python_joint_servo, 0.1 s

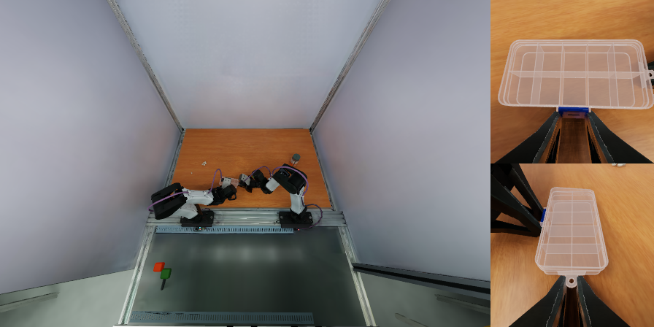R joints 47 114 33 45 -27 -18, 223 46 13, 16 84 -51, 98 -20 -1, 9. L joints -61 77 19 -5 -31 -43, 193 133 22, 64 -9 -76, -18 -98 -3, 23. Camera -162 6 967, 50 0 -86, 0 -100 0
right.servo_j([0.823, 1.987, 0.577, 0.794, -0.468, -0.306])
right.gripper.move(0.009)
left.servo_j([-1.063, 1.351, 0.339, -0.081, -0.542, -0.750])
left.gripper.move(0.023)

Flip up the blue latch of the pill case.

right.servo_j([0.832, 1.988, 0.577, 0.797, -0.471, -0.304])
right.gripper.move(0.000)
left.servo_j([-0.937, 1.385, 0.495, -0.352, -0.305, -0.710])
left.gripper.move(0.017)
